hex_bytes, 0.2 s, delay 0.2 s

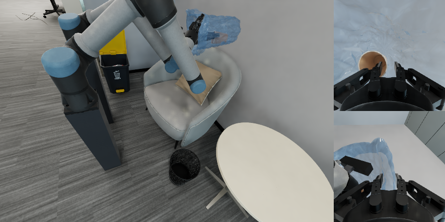R 205 173 850, 42 -52 74, -1 -82 -57, 33. L 340 260 917, 98 -15 13, 3 -54 -84, 33. Camera 1242, 8 74 67, 99 -11 0

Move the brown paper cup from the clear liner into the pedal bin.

800800800800800800FFF8007FD80480A810800FFD
